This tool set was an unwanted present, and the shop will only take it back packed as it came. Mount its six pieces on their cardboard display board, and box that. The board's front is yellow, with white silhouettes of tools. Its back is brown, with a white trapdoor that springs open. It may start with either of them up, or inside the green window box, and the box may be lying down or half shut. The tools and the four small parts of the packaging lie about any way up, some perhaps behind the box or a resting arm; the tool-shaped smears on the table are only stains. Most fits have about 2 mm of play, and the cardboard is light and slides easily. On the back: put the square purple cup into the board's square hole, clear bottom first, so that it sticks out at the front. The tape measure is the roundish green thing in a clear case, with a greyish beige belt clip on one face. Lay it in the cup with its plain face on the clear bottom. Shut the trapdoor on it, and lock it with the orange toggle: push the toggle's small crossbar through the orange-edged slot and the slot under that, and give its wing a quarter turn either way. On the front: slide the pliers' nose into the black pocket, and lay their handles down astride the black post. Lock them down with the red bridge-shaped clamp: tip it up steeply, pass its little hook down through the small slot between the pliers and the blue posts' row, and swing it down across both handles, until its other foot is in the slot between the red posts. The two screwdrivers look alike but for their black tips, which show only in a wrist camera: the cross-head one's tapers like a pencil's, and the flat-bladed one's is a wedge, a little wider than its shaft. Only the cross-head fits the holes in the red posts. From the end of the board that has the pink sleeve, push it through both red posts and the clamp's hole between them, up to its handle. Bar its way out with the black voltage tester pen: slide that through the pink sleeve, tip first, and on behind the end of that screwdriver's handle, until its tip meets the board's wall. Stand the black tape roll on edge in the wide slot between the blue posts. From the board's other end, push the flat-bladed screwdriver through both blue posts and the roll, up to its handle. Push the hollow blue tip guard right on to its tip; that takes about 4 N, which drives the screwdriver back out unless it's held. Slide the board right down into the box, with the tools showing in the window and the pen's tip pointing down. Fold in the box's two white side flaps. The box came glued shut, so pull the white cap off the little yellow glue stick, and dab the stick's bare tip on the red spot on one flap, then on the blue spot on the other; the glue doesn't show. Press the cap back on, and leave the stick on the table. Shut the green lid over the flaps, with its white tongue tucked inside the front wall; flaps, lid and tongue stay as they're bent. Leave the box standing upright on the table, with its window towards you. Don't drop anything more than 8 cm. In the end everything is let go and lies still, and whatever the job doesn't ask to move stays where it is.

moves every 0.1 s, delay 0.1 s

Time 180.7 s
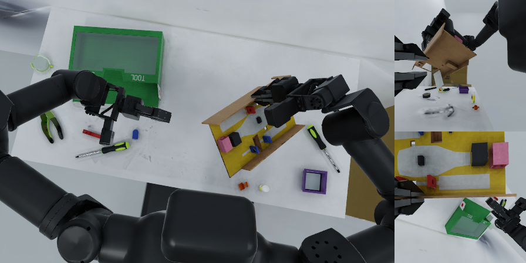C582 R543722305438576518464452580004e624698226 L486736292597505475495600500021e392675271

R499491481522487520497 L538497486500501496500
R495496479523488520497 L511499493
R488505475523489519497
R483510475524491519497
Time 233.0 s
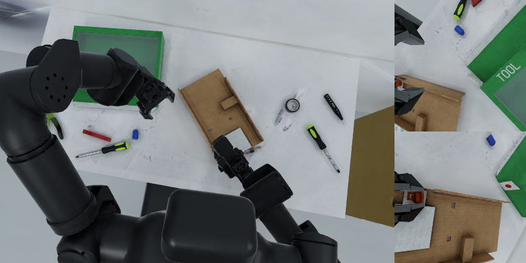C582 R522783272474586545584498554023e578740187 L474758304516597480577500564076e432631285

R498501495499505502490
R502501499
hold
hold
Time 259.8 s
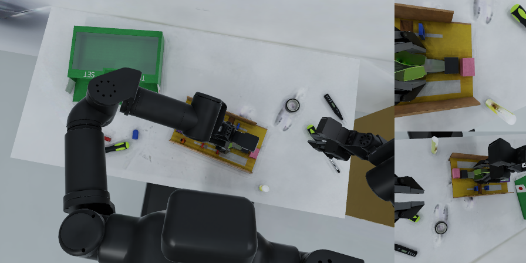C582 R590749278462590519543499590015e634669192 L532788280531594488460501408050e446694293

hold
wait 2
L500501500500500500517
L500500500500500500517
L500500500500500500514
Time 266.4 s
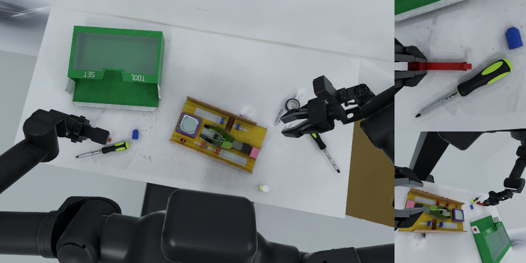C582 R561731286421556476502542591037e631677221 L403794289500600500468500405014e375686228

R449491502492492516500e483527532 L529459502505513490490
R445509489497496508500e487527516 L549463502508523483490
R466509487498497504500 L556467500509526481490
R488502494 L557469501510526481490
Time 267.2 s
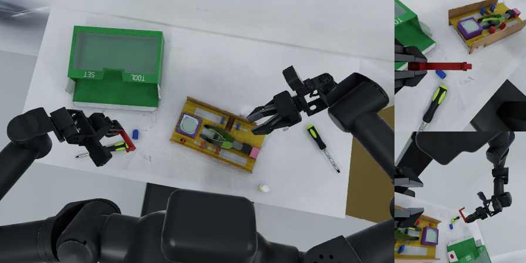C582 R540729285415537462483549585037e625686234 L442767289547588511429544446014e375687220

L558470498520523483490
L559470497521522484490
L559469496523521484490
L559469496525520484490
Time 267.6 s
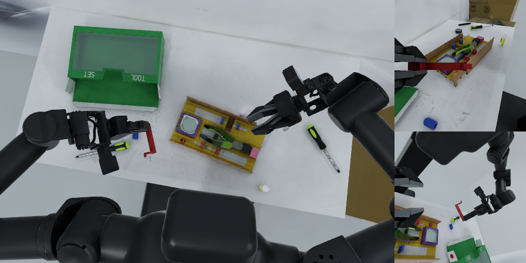C582 R540729286415537462483549585037e625686234 L466754289571569516432572488014e375686227

L559469496526517485490
L559469494526516485490
L551475495523512487490
L533485492515508492490
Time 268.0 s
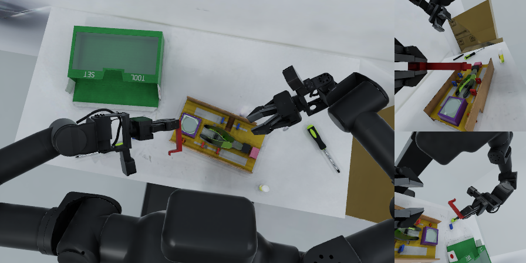C582 R540729286415537462483549585037e625686234 L490741290588543521452581533014e377679241

L538485488517510491490
L552476491526509487490
L560473488529509486490
L559474488527507485490
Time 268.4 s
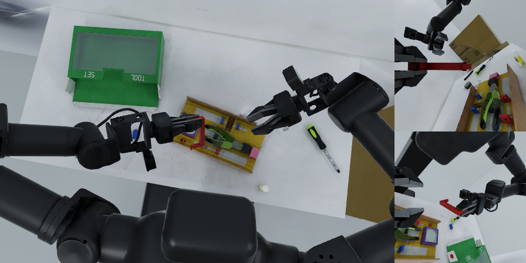C582 R540729286415537462483549585037e625686234 L508731289595521521470569565014e388669265

L559474492528505485490
L535487494516502491490
L511499496503501497490
hold
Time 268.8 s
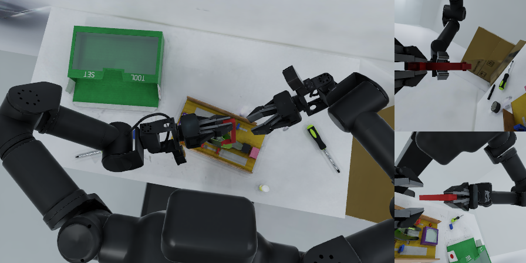C582 R540729286415537462483549585037e625686234 L526723286598499519484550585014e404678282

hold
hold
R490505496
R479510493500501500500
R476510489
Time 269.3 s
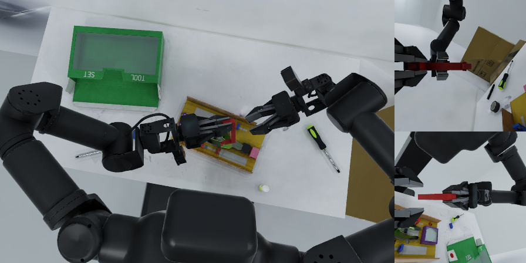C582 R538730285415537463484549586037e625687234 L526723286598499519484550585014e404679282

R480510489
R481509490
R481509489
R489505492
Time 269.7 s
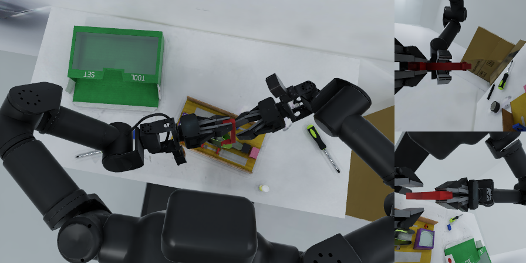C582 R529733282415537463484549586037e624689235 L526723286598499519484550585014e404679282

R497502496
hold
hold
R500501499500500500462
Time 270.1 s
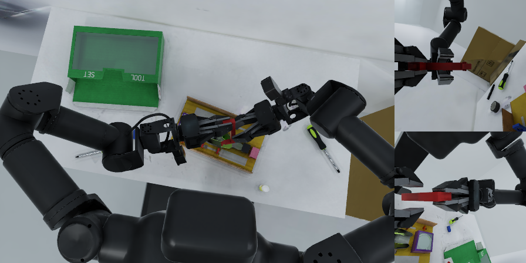C582 R527734281415537463484549586037e623690236 L526723286598499519484550585014e404679282

R500501499500500500462
R500501499500500500475
R500501499500500500487
R500501499500500500487
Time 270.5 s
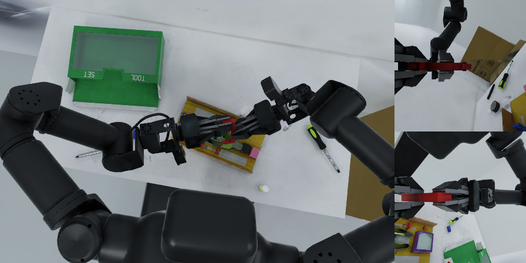C582 R527734281415536463484549586014e623690236 L526723286598499519484550585014e404679282

R500500499500500500487
R500500500
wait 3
L500499500500500500516
L500499500500500500516
L500500500500500500513
hold
hold
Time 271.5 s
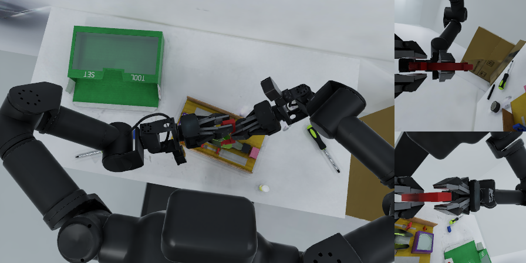C582 R527734280415536463484549585014e623690235 L526723286598499519484550585028e402678281

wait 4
L475500495
L451500490
L447515507502504507500
L454527524505509512500
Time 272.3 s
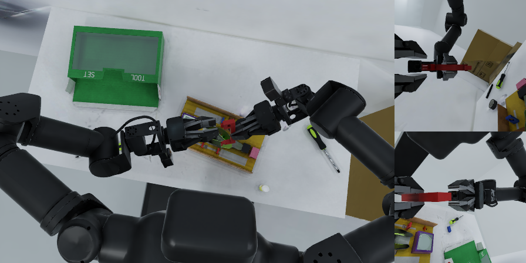C582 R527734280415536463484549585014e623690236 L514724284599501516486550586028e394676273

R497510504511493496490 L462535543509513515500
R493520508522485493490 L468542551511517517500
R490522509524481493490 L472545555511519517500
R491523509523481492490 L473545554511519517500
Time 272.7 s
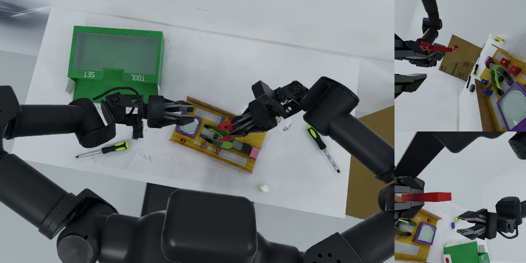C582 R526740283423550461474532591014e620691240 L499739299598521494497538593028e393668272

R492523509521480492490 L484528532506510510500
R492523509520478492490 L495509512502502503500
R492524510519476492490e477509522 L499502500
R491523509518475492490e475510521
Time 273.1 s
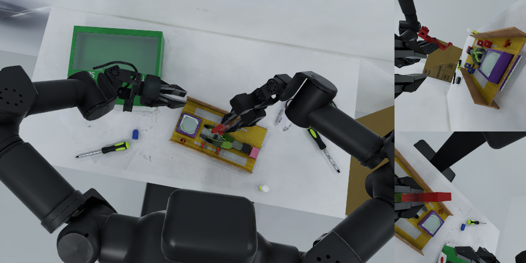C582 R523750287444572459448507585014e613692249 L494748309593532484506531595028e401668280

R490523509516475493490
R492524509514474492490
R491523511513473491490
R489521512512472491490
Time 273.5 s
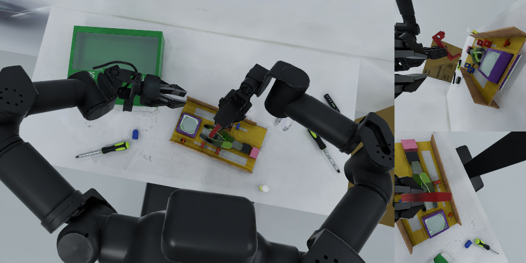C582 R520760292469587462420497560014e602695258 L493748310593532484506531595028e401668280

R492527509507481494490
R496535505504490496490
R500525501501496498490
R499509497
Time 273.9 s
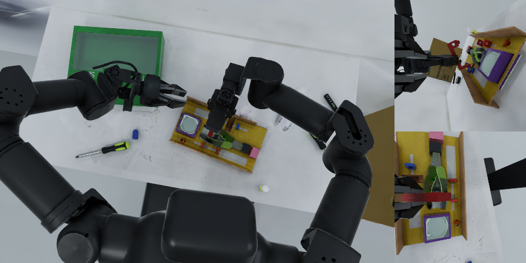C582 R517770295485593466407499538014e590696265 L493748310593532484506531595028e401668280

hold
hold
hold
R500502500497500501490
R501504501494500502490
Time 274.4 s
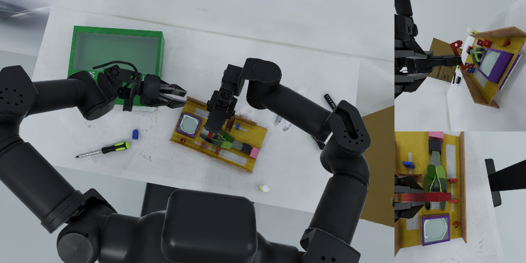C582 R517772295485592465407499537014e588697265 L493748310593532484506531595028e401668280

R501504502495500502490
R501504503495500502490
R500504503494500502490
R500504502495501502490
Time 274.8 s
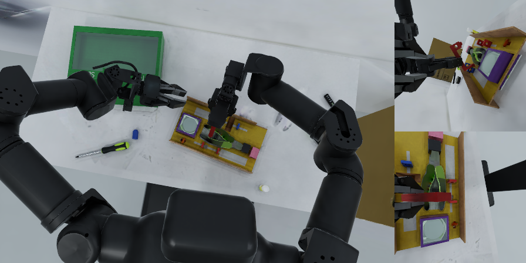C582 R518773296483589457407499537014e585699266 L493748310593532484506531595028e401668280

R500505501
R500505500
R499505500
R500504500
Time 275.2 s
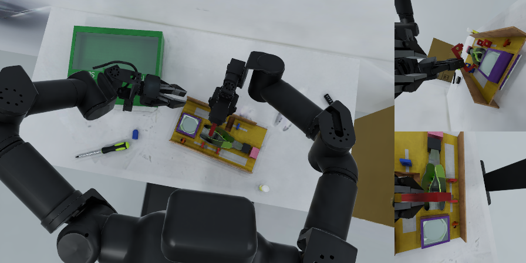C582 R518775296481587455407499538014e582701266 L493748310593532484506531595028e401668280

R500503498
R499502497
R499503497
R501504498
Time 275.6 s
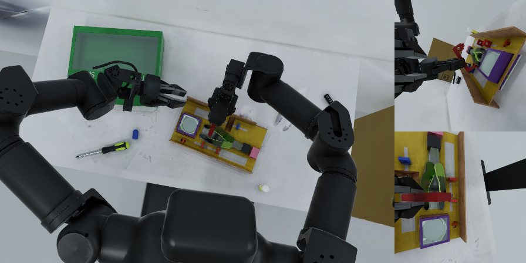C582 R517776296481587455407499537014e582701266 L493748310593532484506531595028e401668280

R501505499
R501507499
R501506500
R500500500
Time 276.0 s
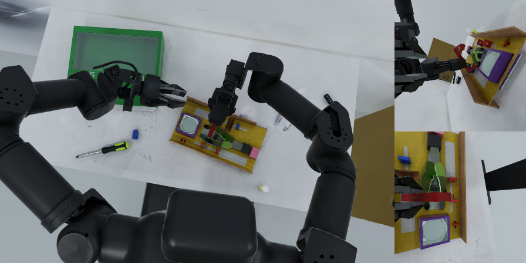C582 R517776296480587455407498537014e582701266 L493748310593532484506531595028e401668280

R500500500500500500490
hold
hold
hold
